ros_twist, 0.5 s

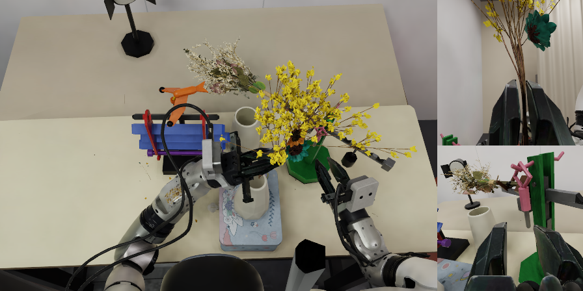R 298 -227 174, 96 29 0, 28 -94 -17, 22. L 248 -107 322, -2 -83 56, -100 0 -4, 6. Camera -9 -3 864, 46 -2 -89, -5 -100 -1

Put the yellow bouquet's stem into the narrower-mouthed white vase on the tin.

right_twist: {linear: {x: 0.000, y: 0.000, z: 0.000}, angular: {x: 0.00, y: 0.00, z: 0.00}}
right_gripper: {position: 0.023}
left_twist: {linear: {x: 0.004, y: 0.026, z: -0.082}, angular: {x: -0.03, y: 0.03, z: 0.00}}
left_gripper: {position: 0.004}
